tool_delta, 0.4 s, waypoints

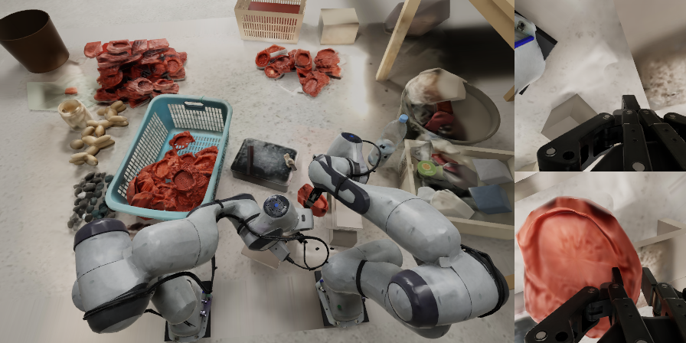R 179 1010 475, -27 94 -21, -50 -32 -80, 24. L 109 1026 361, 23 97 11, -68 8 73, 0. Camera 1248, -2 85 53, 100 3 0

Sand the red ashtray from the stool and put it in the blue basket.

R504447479517527572476 L498499501499500501501
